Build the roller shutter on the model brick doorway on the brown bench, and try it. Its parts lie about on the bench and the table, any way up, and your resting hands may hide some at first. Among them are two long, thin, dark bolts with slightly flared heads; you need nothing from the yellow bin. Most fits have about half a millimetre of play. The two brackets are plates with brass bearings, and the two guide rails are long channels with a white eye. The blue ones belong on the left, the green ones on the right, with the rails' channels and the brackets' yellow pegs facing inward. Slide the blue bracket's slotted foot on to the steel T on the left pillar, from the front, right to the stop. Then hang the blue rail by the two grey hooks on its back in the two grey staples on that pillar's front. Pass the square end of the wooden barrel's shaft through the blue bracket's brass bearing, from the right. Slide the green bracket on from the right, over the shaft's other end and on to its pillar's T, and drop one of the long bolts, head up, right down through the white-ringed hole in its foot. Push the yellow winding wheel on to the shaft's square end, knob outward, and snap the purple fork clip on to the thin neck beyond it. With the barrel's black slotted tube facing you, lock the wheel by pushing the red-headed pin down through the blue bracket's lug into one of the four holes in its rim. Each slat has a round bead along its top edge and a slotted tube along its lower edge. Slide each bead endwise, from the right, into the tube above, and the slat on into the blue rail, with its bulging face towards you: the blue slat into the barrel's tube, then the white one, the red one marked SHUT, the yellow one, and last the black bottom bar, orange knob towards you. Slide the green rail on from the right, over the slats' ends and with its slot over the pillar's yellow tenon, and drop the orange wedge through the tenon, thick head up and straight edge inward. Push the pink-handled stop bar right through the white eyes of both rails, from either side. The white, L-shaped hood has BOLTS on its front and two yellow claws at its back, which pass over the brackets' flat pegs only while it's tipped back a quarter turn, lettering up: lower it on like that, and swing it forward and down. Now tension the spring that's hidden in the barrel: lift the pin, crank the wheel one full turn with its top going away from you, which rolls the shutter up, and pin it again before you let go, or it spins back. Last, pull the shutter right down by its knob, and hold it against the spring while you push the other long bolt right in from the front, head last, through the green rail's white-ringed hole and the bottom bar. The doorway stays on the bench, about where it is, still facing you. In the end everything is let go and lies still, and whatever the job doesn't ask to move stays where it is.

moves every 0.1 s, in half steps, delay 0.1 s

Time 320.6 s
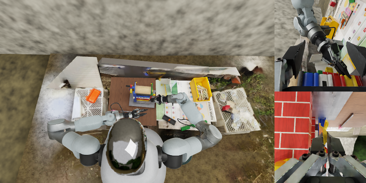C571 R524813332414550507492501400006e617739247 L519779300596515523492595471063e367735261

R489500501
R494500501
hold
hold
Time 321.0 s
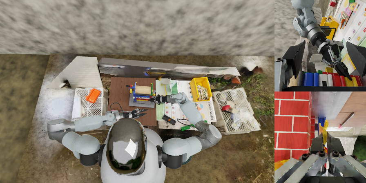C571 R523813332414550507492501400006e617739248 L519779300596515523492595471063e367735261

hold
R498500501500500500514
R500500500500500500508
R500500500500500500506
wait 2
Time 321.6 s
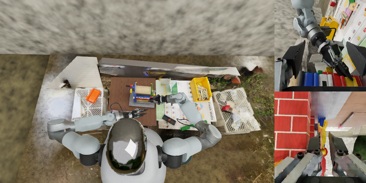C571 R523813332414550507492501400013e617739248 L519779299596515523492595471063e367735261

hold
R507496501
R512494501
R522486499
R530482497
R551470496
R567460493
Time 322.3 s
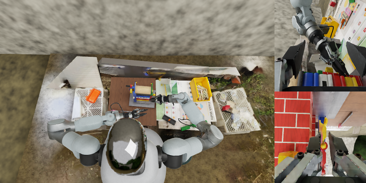C571 R527810332414550507492501400013e619736246 L519779299596515523492595471063e367735261

R547474498
R517492499
R498500496
R498500496
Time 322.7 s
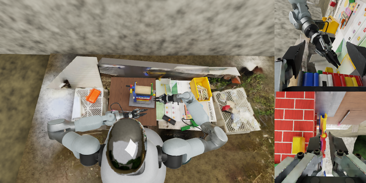C571 R535805332414551508492501400013e622732244 L519779299596515523492595471063e367735261

R498500496
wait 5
R522506481499498498524
R542510463498496496524
R571518445496498491518
R582520435497498488506
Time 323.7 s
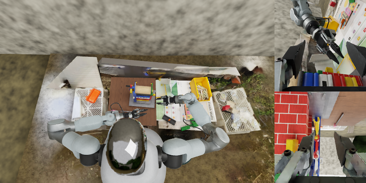C571 R538806328414551506494501400030e623730242 L519779299596515523492595471063e367735261

R590524427497496488500
R587522426495494489500
R588524428494496487500
R591522431496498486500
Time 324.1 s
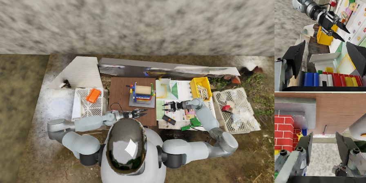C571 R557811312419558501497499400035e628719234 L519779299596515523492595471063e367735261

R590522427495496489500
R590524427495496489500
R582522435495498489500
R575520443495498489500
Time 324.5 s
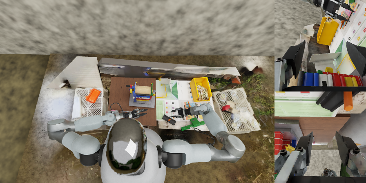C571 R574815298423564497500496400035e630709230 L519779299596515523492595471063e367735261

R556514458498498492500
R543510469499500494500
R524506484
R511504495
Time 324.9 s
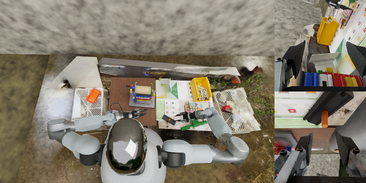C571 R583817290426567496501495400035e631704228 L519779299596515523492595471063e367735261

hold
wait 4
R484518499
R468530497498500501500
R456532492
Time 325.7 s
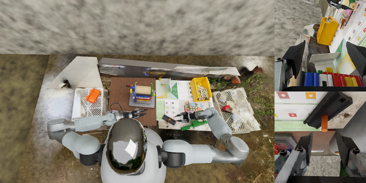C571 R584819290427568496501495400035e631704228 L519779299596515523492595471063e367735261

R464526495
R474520497
R484510499
R486510498
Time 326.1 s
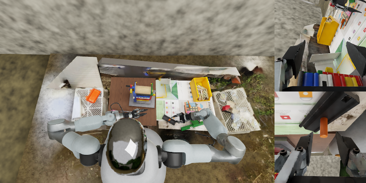C571 R577824289426567495501494400035e630709229 L519779299596515523492595471063e367735261

R486512498
R483510497
R486508498
R488508499
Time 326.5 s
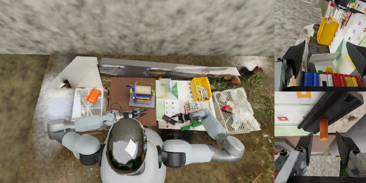C571 R575826289426567495501494400035e630711229 L519779299596515523492595471063e367735261

R488508497
R490506498
R490506498
R493504499498500501465
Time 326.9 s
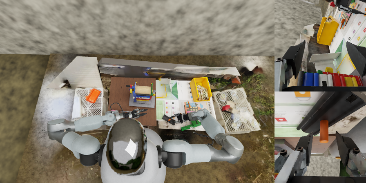C571 R573828289426567495501494400035e630712229 L519779299596515523492595471063e367735261

R495502498498500501465
R497500499500500500474
R498500501500500500488
R498500501500500500488
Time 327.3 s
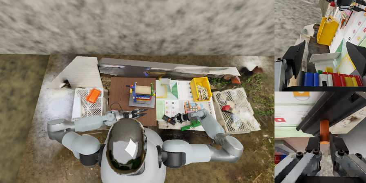C571 R572828289426567495501494400014e630712229 L519779299596515523492595471063e367735261

R500500500500500500488
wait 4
R497468499498502501490
R496434500496506502490
R486430504486518509490
R474442506478528515490
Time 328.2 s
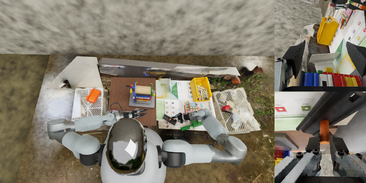C571 R572820289425566497496491401014e631707228 L519779299596515523492595471063e367735261

R469468504471536518490
R470484503466542518490
R470494503464542521490
R469494505464542521490
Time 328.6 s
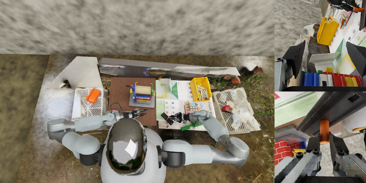C571 R566813292417555507471468410014e631703227 L519779299596515523492595471063e367735261

R471494509464542521490
R470494507465540523490
R470496507465540523490
R470496507463540524490
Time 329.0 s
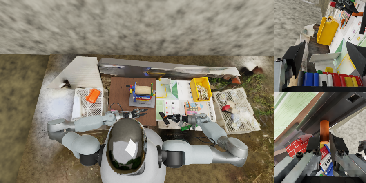C571 R562812295413546519455444430014e631704227 L519779299596515523492595471063e367735261

R471494509463538524490
R472496511463538524490
R471496514462538527490
R472496511462538527490
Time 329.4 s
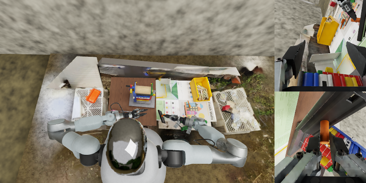C571 R557811299414538535451421464014e631705226 L519779299596515523492595471063e367735261

R473494513462536527490
R473494513463534529490
R475496516463536529490
R475498514461534529490
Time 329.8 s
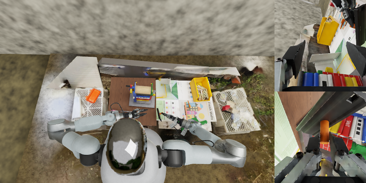C571 R554811303419533549463407501014e631706225 L519779299596515523492595471063e367735261

R475496514462532531490e498512486
R479496516462532531490e498514486
R481494520462534533490
R482492522462532533490
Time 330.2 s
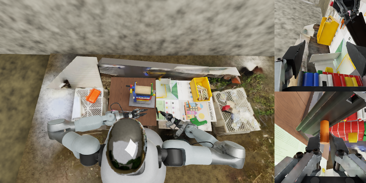C571 R550812306427532560489407536014e630708223 L519779299596515523492595471063e367735261

R481494520463530535490
R483494521466530536490
R488496521464530537490
R490498520464528537490
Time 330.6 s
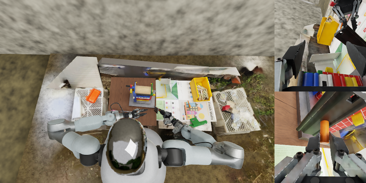C571 R548812311435533569526425561014e630710223 L519779299596515523492595471063e367735261

R490496520464526537490
R490494522465526538490
R494494525468526539490
R496496524468526539490
